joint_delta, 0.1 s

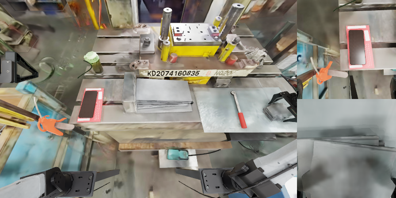R joints -52 137 110 -64 0 26, 282 -671 17, 0 0 -100, -98 -21 0, 98. L joints 13 76 97 -83 6 12, 274 353 323, 49 -1 -87, -2 -100 0, 98. Camera 57 2 565, 49 -2 -87, -2 -100 1

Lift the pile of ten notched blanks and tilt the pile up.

R504516491512501499500
